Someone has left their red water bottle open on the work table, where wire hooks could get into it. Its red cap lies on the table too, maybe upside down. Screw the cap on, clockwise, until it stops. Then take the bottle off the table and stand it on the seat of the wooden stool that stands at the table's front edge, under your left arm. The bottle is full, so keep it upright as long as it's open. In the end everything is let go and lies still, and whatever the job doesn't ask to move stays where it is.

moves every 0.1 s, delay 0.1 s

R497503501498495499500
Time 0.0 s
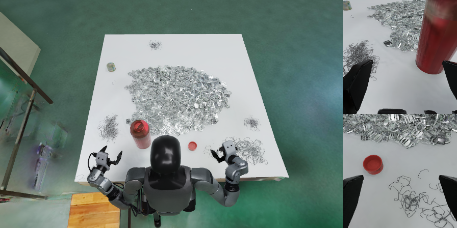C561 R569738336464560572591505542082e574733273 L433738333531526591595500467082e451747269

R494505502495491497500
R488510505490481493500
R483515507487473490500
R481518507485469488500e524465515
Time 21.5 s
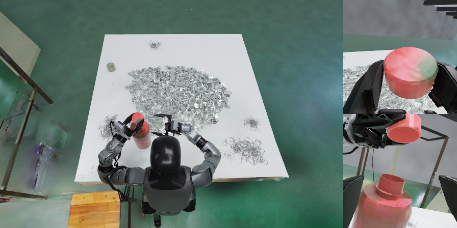C561 R483712356405470503510477597081e561731324 L470694358558483580579487440053e430734297

R500528500480499494500 L493532505489492519490
R500520499486499496500 L493530504490492517490e490483488
R500510499492499498500 L493522504492494512490e492486489
R501506499496500499500 L495514503495495508490
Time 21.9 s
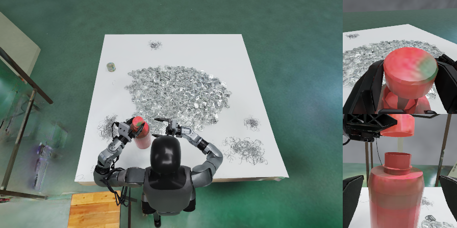C561 R483721356403479507507497600081e563732322 L469705358553508584585498447053e426729293

R501503500 L496504503499497503490
R501502500 L497502502
R501502500 L496501501
R501502500 L496500502
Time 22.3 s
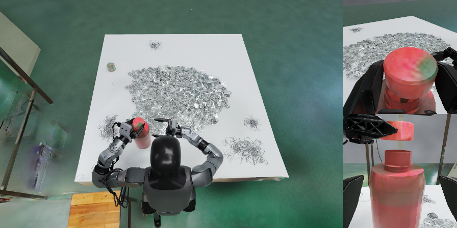C561 R483722356402479507507499600081e564732322 L468708359551513585586500449053e426727292

L496500502
L496500502
L496500502
L496500502
L497500501
L497500501
L497500501
L496500502
L496500502
L497500501
L497500501
L497500501
L497500501
L497501501
L498500501
L498500501
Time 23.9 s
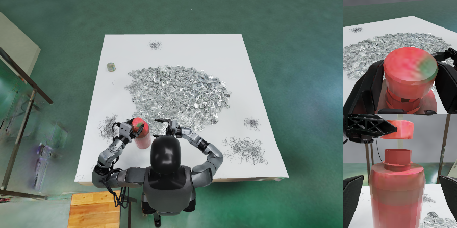C561 R483722356402479507508500600081e564732321 L468708359550513585586501449053e426728291

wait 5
L498503501
L498505502
L498511502
L499516501
L500519500
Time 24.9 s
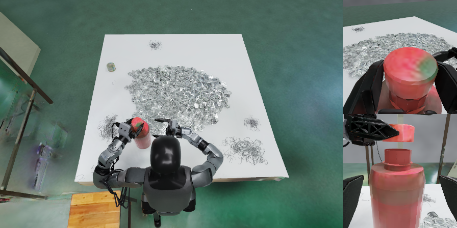C561 R483722356402480507508500600081e564732321 L466709360549512586587500450053e427730291

L501519500
L502517499500504502490
L500518500499507502490
L501511499500515501490
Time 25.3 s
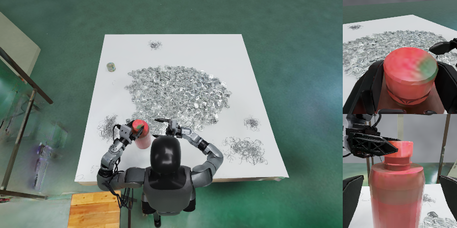C561 R483722356402480507508500600081e564732321 L467715359552512584585500447053e429735289

L502507499499521501490
L502503499500525501490e493489506
L502501499500526500490
L502501499500526500490
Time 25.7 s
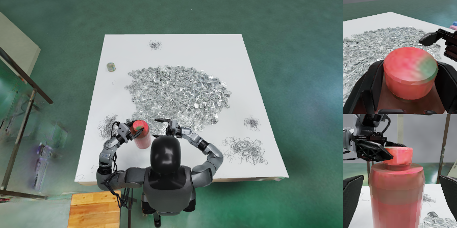C561 R483722356402480507508500600081e564732321 L468717359572513568569500427053e429734291

L501500498501526500490
L501500498501527499490
L501500498501527499490
L501501498500526500490
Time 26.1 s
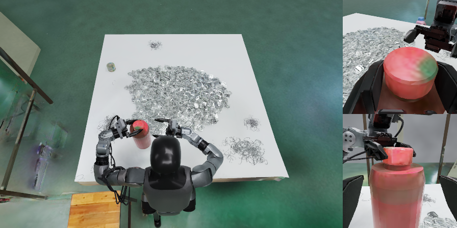C561 R483722356402480507508500600081e564732321 L468717358590513541541500409053e427729297

L501501496500526500490
L501501497500521500490
L500501497500516500490
L500501498500508500490
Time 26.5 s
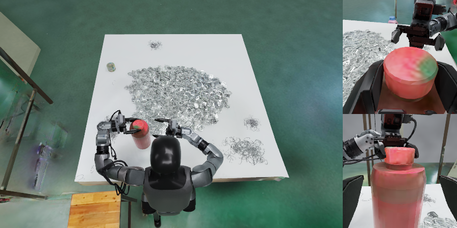C561 R483722356402480507508500600081e564732321 L468717357598512514515499401053e427725306

L501500499500504500490e498494501
Le498495499
hold
hold
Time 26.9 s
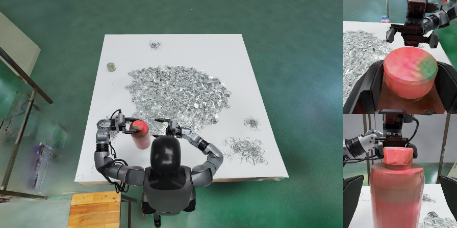C561 R483722356402480507508500600081e564732321 L468717357599513509509500400053e427724308

hold
hold
L501500500500500500530
L501500500500500500530
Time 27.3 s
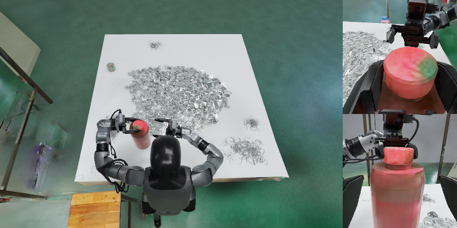C561 R483722356402480507508500600081e564732321 L468717357599513509509500400055e427724308

L501500499500500500524
L501499497501501500507
L501499497
L501499497
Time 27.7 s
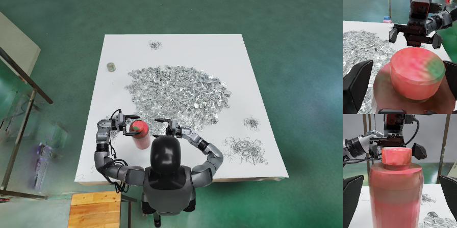C561 R483722356402480507508500600081e564732321 L468718358599513511511500401081e427724308

L501499497
L500499498500498500500
L500499499500494500500
L500498500500485500500
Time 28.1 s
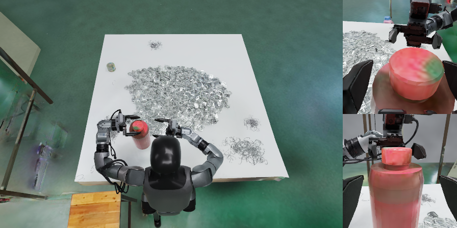C561 R483722356402480507508500600081e564732321 L468718357598512513513500401081e427724306

L501497501500478501500
L501494503502473501500
L500488503504471501500
L500487503504471501500e499506472
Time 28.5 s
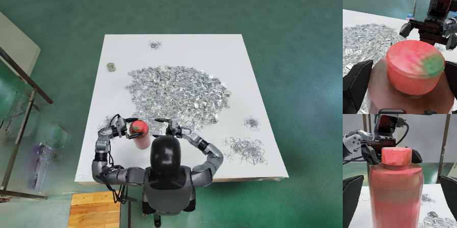C561 R483722356402480507508500600081e564732321 L468720358591515538539497408081e425726296

L499489502503470501500
L499491502503470501500
L499494502502470501500
L498496501500472502500
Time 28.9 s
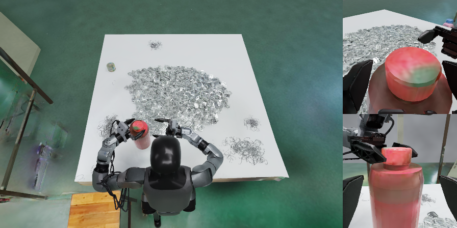C561 R483722356402480507508500600081e564732321 L467718359570515570571499429081e426729288

L498498500499473501500
L498500500499479501500
L499501500499485500500
L499501500499492500500
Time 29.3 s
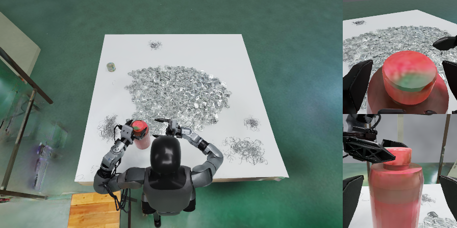C561 R483722356402480507508500600081e564732321 L467717360546516588589501454081e427731286

L500501500500497499500
hold
hold
L498500501
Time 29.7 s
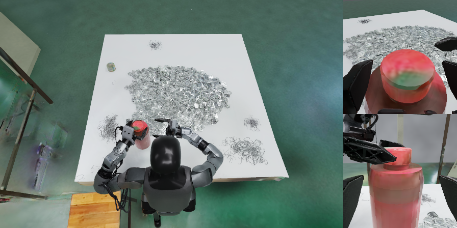C561 R483722356402480507508500600081e564732321 L467717360542516589590501457081e427731286

hold
hold
hold
R493501500 L498499500500499500460
R485503500 L497499500500499500460
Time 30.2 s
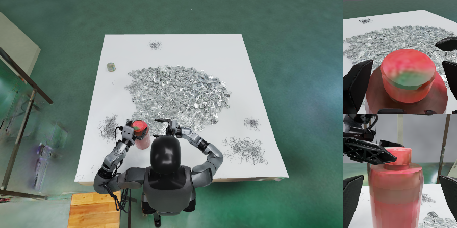C561 R483722356402479507508500600081e563732322 L467717360542516589591501458075e427731286

R476506501 L498499499500500500460
R470507502 L500500499500501500460
R469509502 L500500500500500500460
R470509502 L500500500500500500460
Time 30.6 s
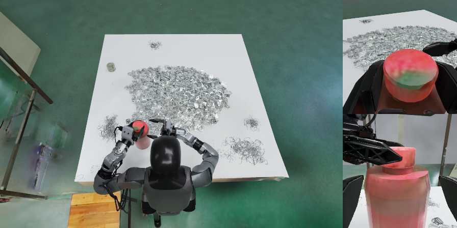C561 R474723356403478507507501600081e557734324 L466717359541516590591501458053e427731285

R477508501 L501500500
R484505501 L504500500
R491504499 L504500499
R494505499 L505500499
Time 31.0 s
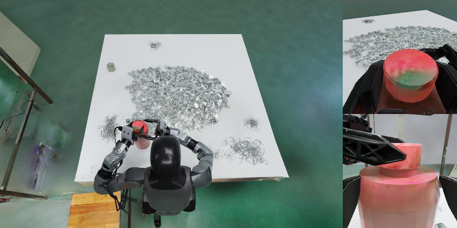C561 R468724357403478508508500600082e552735326 L466717360539516591592501460053e427731285

R495505499 L506500498
R495504499 L505500498
R496504498500499498482 L505500498
R496505498500499498482 L506500498499503500490
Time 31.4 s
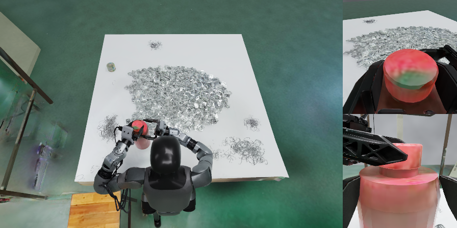C561 R467724357403477508508499600082e551735326 L465717360538516591592501461053e427731285

R496504498500499498483 L506500497499503500490
R496504498499499497484 L506500497499503499490
R496504498499500497484 L505500497500503499490
R495504498 L506500497500506499490
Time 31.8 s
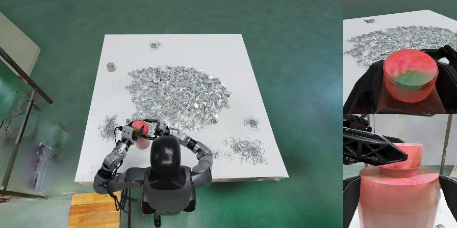C561 R467724357403478508508499600081e551735326 L465717360538516591592501461053e427730285

R495504498 L506501497500510500490
R496504498 L507503497499517500490
R496504498 L507504497499522500490
R496504498 L507505496499524500490
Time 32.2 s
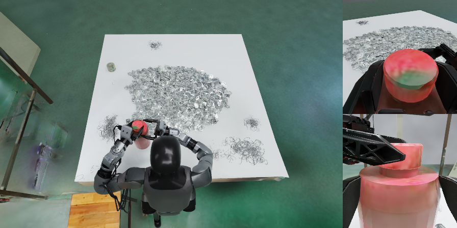C561 R467724357403478508509500600081e551735326 L466717360548515586587501451053e427731286

R496504497 L507506495499525500490
R496504497 L507506495498525501490
R496504497 L506505495498526501490
R495504496 L506505494497526501490
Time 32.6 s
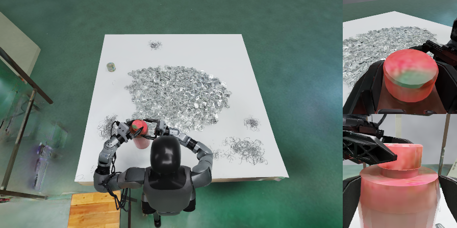C561 R467724357403478510510500600080e551735326 L467717360569514571572502430053e427730288

R495505496500497498490 L507505492498526501490
R495505496500497498490 L507505492498526501490
R496506496500498497490 L506505492498526500490
R495506495499498497490 L506505491497526501490
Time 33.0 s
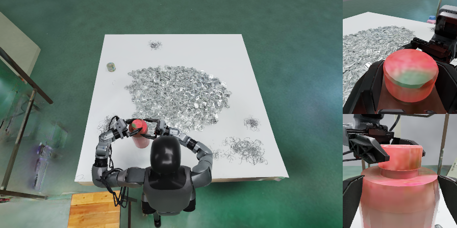C561 R468724358403477510510499599078e551735326 L467717360585514550551502414053e425727294

R495505494499497497490 L506505490497526501490
R495505494500497497490 L506505490498521501490
R495506493500496497490 L506505489498517500490
R502508492499496497506 L504503489498512500490
